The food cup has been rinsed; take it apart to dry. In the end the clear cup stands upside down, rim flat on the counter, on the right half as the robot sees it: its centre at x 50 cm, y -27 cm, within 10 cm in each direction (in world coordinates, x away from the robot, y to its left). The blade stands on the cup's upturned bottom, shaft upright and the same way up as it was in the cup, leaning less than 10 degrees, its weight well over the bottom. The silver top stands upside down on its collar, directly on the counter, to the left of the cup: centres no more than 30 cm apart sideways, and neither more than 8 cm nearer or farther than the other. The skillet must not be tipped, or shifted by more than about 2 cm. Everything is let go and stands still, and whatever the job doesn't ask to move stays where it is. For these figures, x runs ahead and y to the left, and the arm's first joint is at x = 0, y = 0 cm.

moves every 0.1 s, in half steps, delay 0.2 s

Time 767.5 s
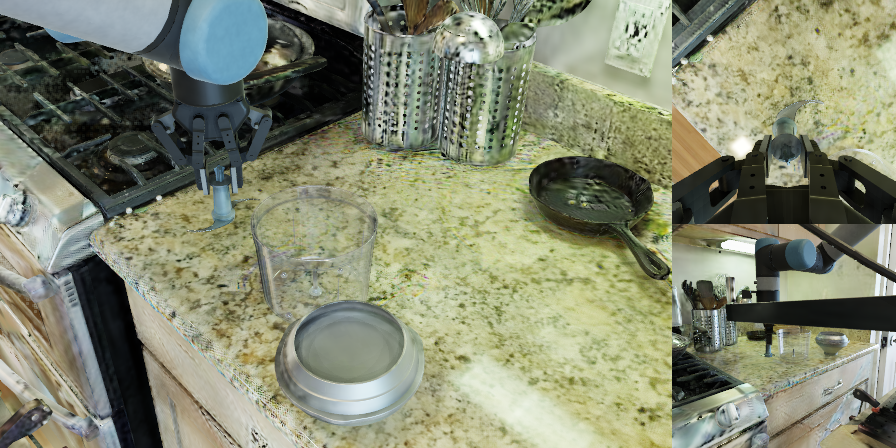C537 R462618423500600500600500509025

R500524500
R500512500
R500506500
hold
R500502500500500500521
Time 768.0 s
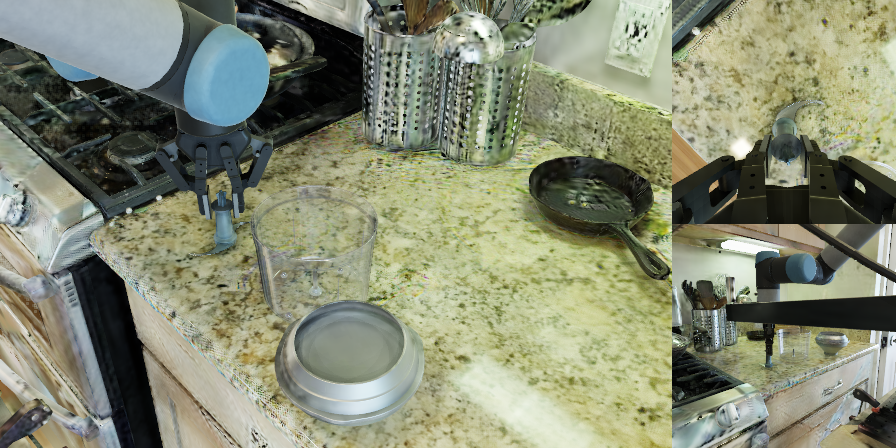C537 R461625423500600500600500509025

R502502500500500500521
R502502500500500500521
R502500500500500500521
R500500500500500500512
hold
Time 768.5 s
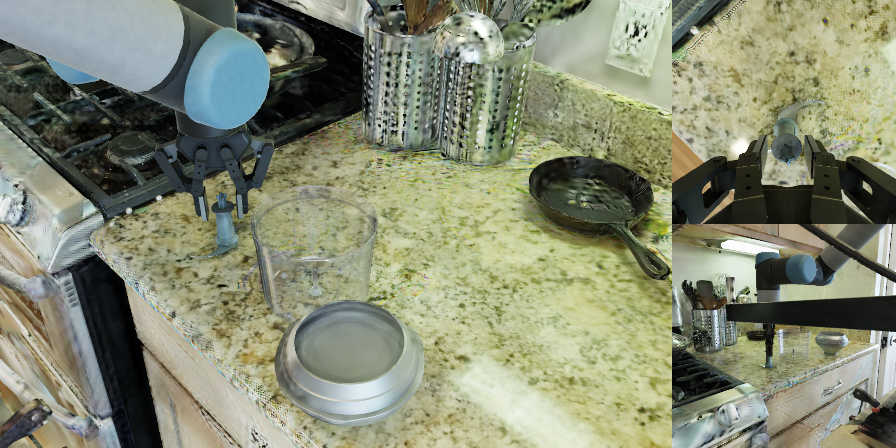C537 R461626423500600500600500509040

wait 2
R500486500
R502472500
R502436500
R502402502
R512372492499506504500
R520352484496510507500
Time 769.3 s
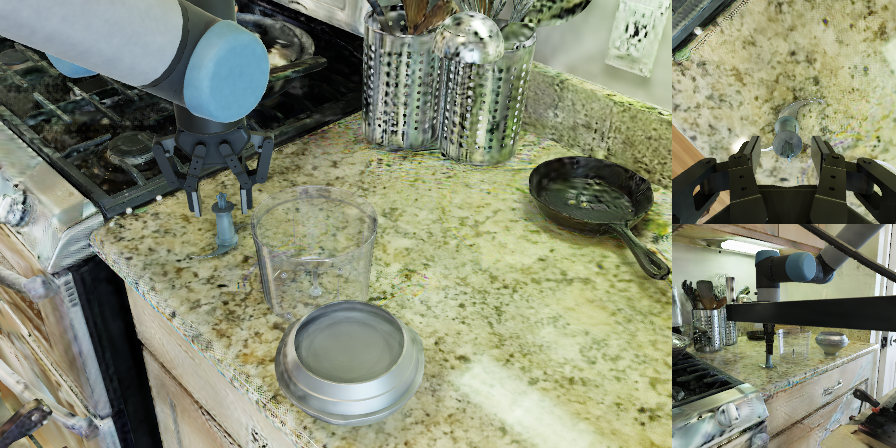C537 R461623423500600499600500509046

R553362452488528520500
R582380422479544532500
R611406393465560540494
R628426372455570546494
R633448367441576547492
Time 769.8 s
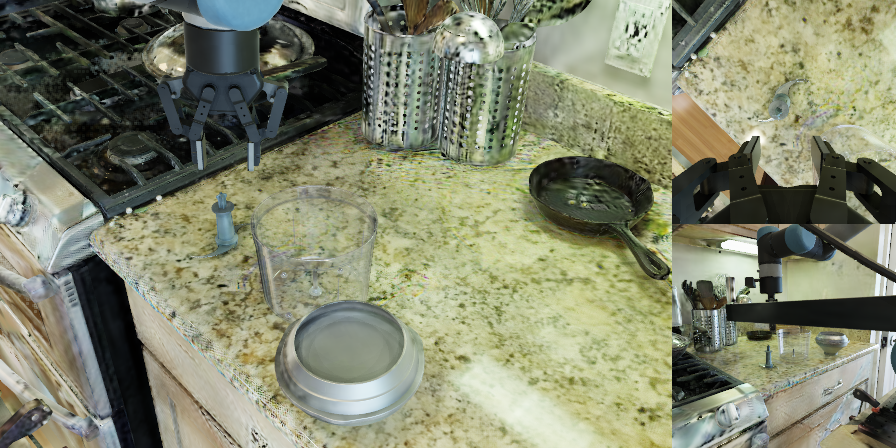C537 R466605418492600495600508500046

R631462367430578548490
R615480382420576550500
R600496397411572552500
R582510413403566553500
R568520429397560551500
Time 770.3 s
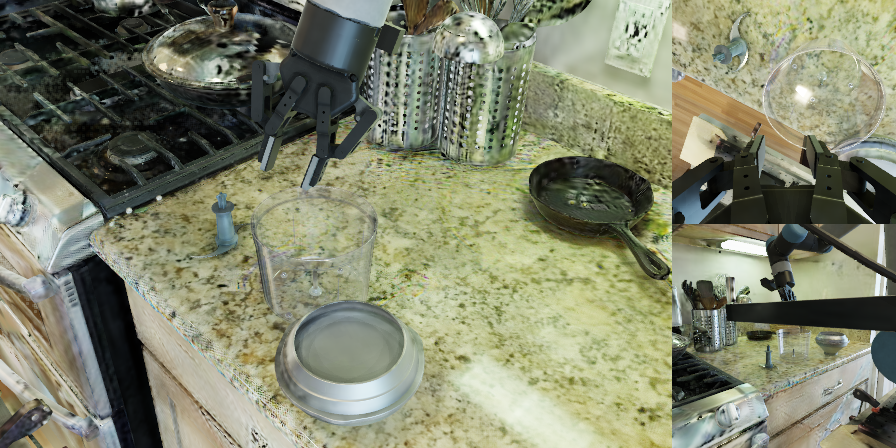C537 R485598399462589474587525457037

R558524441398550548500
R550526449401542544500
R539522461419530534500
R531518472437522525500
R522512482460512516500
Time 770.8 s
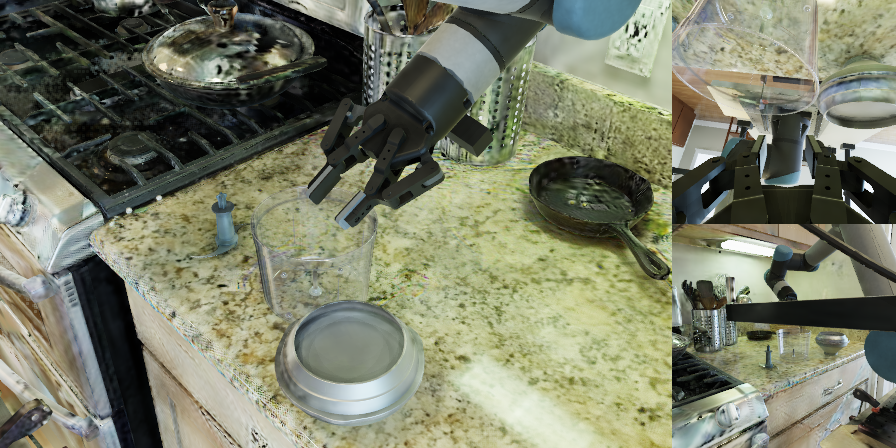C537 R495601388431554452563513423036

R515506489476508509500
R510504494487504505500
R507502495493502503500
R505500497
R504500499
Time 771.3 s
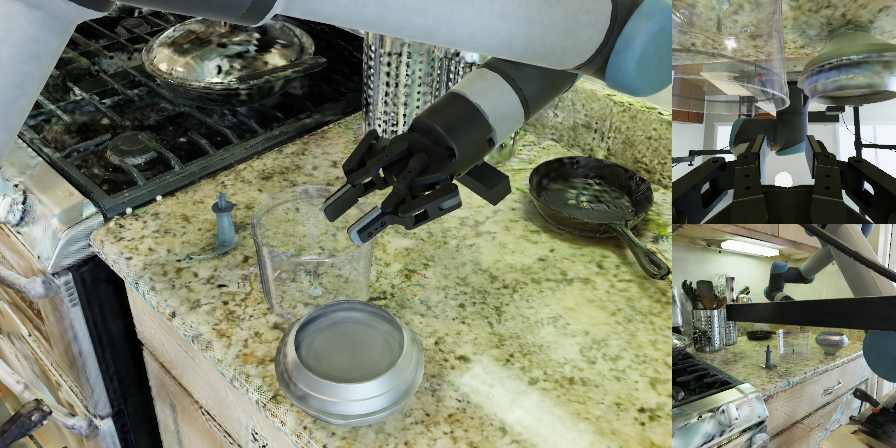C537 R497603386423537447557500418036

hold
hold
hold
hold
hold
